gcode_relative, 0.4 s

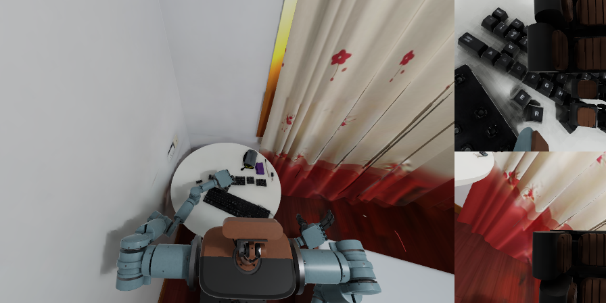R 276 -411 142, 78 1 -62, -4 100 -2, 144, tips -79 -43 124, -125 -204 92, -101 -217 86, -14 -82 62, 6 -92 53. L 529 78 30, 9 29 -95, 84 -53 -9, 40, tips -73 77 105, -77 126 112, -54 139 112, -12 82 61, 8 92 54. Camera -103 67 1176, 64 1 -77, 3 -100 1

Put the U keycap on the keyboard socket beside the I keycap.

T1 G91 G1 X0.0 Y0.0 Z0.0 A0.0 B0.0 C0.0 S143.9
T2 G91 G1 X-8.1 Y-16.5 Z-2.3 A-0.2 B-0.1 C-1.8 S39.3
T2 M100 (index) 3.2 -7.7 -2.7
